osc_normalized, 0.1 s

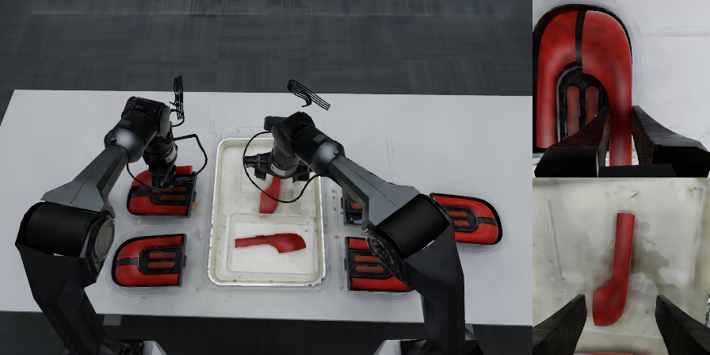R 379 -21 78, 10 9 -99, -3 -99 -9, 64. L 391 233 93, 3 9 -100, 100 -4 3, 20. Camera 1 -2 856, 43 1 -90, 0 -100 -2

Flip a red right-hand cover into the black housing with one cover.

[0.011, 0.007, -0.013, -0.012, -0.003, -0.016, -0.30, 0.000, -0.002, -0.001, 0.000, 0.000, 0.000, 1.00]
